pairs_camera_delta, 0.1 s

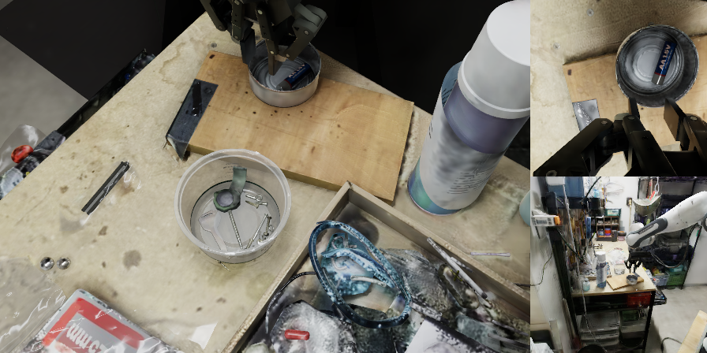R -3 -131 586, 4 46 89, 87 43 -26, 31. Camera 552, 0 -45 -89

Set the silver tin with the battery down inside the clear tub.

position x=+13 y=-13 z=+6 rotation rx=+0.2 ry=-1.4 rz=+1.3 grip=-1
